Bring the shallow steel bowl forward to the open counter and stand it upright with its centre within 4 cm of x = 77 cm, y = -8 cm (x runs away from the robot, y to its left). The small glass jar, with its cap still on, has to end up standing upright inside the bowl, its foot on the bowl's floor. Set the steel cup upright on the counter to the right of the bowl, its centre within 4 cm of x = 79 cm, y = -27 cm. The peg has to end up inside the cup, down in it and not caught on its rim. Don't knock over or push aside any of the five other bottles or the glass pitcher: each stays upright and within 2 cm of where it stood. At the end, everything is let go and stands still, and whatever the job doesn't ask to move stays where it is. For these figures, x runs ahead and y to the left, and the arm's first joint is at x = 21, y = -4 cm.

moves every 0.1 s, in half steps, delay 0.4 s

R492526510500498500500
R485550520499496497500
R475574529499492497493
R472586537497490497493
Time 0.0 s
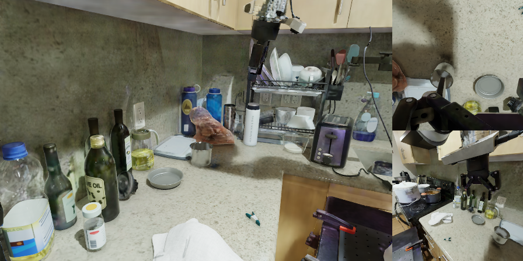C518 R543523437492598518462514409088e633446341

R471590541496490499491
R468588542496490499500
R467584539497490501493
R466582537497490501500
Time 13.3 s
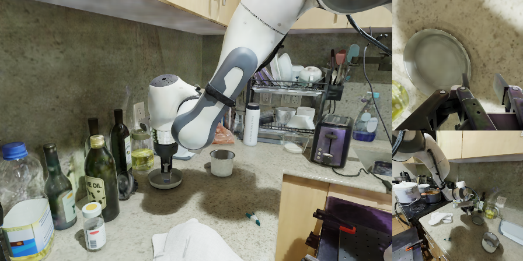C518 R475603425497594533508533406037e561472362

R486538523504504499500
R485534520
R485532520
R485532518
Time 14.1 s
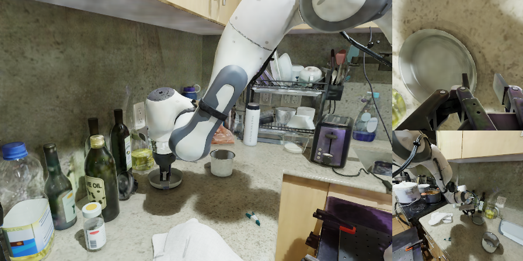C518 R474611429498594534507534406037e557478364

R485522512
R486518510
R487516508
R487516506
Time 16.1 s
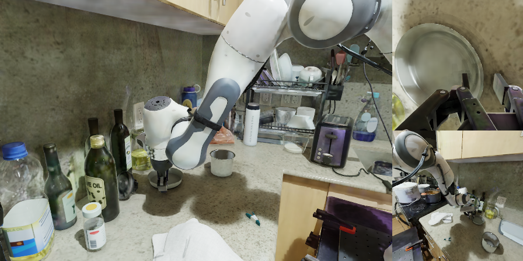C518 R471616432498593536506536407037e553484365

R505498498
R505498498
R503498497
R503496497
R501496498
R501496498
R501496498
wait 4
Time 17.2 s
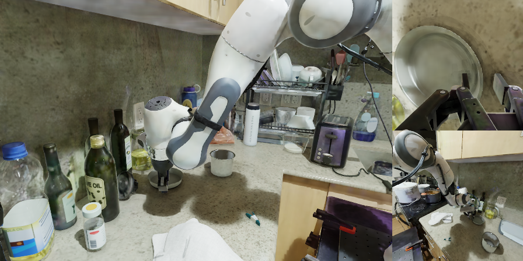C518 R472616432498593536506536407037e553484365

hold
R500500500500498500462
R500500500500498500462
R500500500500498500465
R500500500500498500474
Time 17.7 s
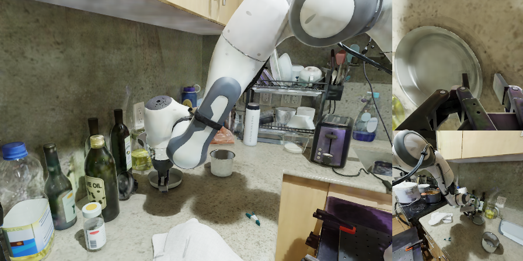C518 R472616431498593536506536407037e553483365

R500500500500500500483
R498500499500500500493
R509476493500504500494
R520450486500508500494
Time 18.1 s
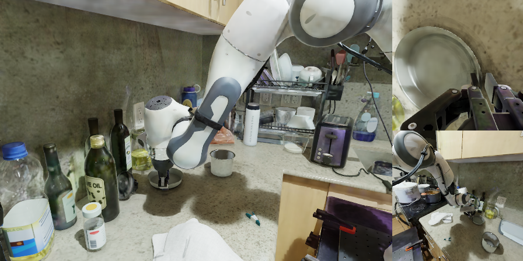C518 R472616431498593536506536407011e554483365

R540450471500518500494
R558456461502530501494
R572472451502536501494
R580486447500538500494
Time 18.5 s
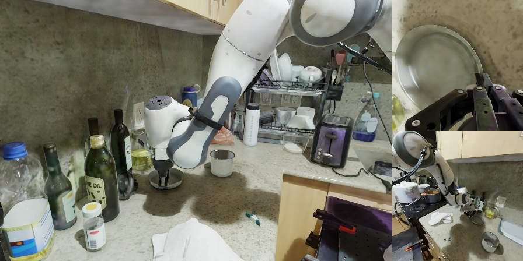C518 R472615431498593535506535407005e554482364

R582492448500540500494
R580494452500540500494
R558492467502530501494
R550492471502528501494
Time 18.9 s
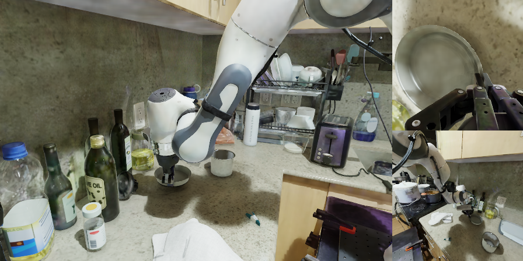C518 R479610426502594535495535407005e558476360

R545494473502526501494
R542494477502526501494
R531494483502520501494
R523500489503520499494
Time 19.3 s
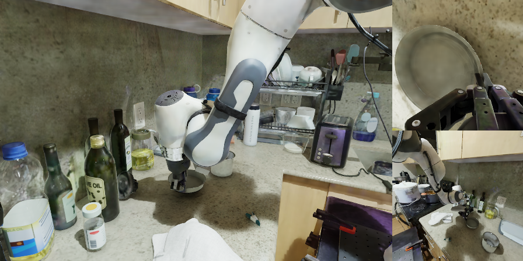C518 R489611418507594534481535408005e561471355

R517506495503520499494
R511508498502520501494
R508512501504520501494
R506514502504518499494
